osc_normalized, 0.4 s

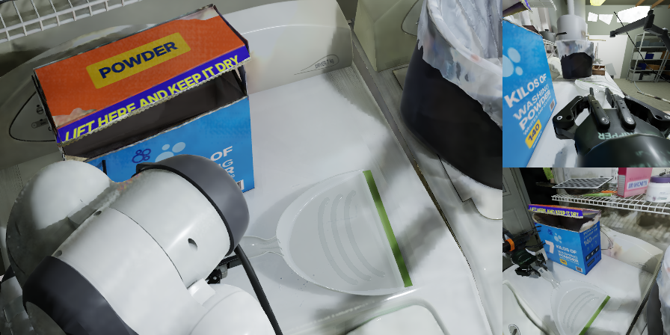R 348 -86 108, 7 -100 -5, -100 -7 -1, 34. Camera -288 93 1234, 55 -18 -81, -33 -94 -1

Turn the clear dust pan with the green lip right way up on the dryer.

[0.001, -0.002, 0.002, 0.000, 0.000, 0.000, 1.00]
